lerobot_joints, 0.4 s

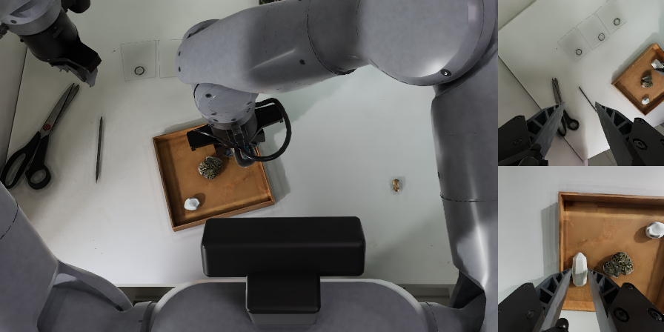R joints -152 100 133 -90 13 -27 40, 340 73 17, 0 -1 -100, -31 95 -1, 22. L joints 123 74 -83 -94 -114 37 -39, 410 311 138, 0 0 -100, -55 -84 0, 48. Camera -32 -4 856, 38 7 -92, 1 -100 -7
{"right_j1.pos": -151.6, "right_j2.pos": 99.6, "right_j3.pos": 133.5, "right_j4.pos": -89.8, "right_j5.pos": 12.9, "right_j6.pos": -26.8, "right_j7.pos": 40.2, "right_grip.pos": 27, "left_j1.pos": 122.8, "left_j2.pos": 73.6, "left_j3.pos": -83.4, "left_j4.pos": -93.7, "left_j5.pos": -113.7, "left_j6.pos": 36.8, "left_j7.pos": -39.3, "left_grip.pos": 58}

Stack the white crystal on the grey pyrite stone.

{"right_j1.pos": -149.1, "right_j2.pos": 101.4, "right_j3.pos": 136.4, "right_j4.pos": -88.9, "right_j5.pos": 35.7, "right_j6.pos": -7.8, "right_j7.pos": 50.4, "right_grip.pos": 19, "left_j1.pos": 122.8, "left_j2.pos": 73.6, "left_j3.pos": -83.4, "left_j4.pos": -93.7, "left_j5.pos": -113.7, "left_j6.pos": 36.8, "left_j7.pos": -39.3, "left_grip.pos": 59}
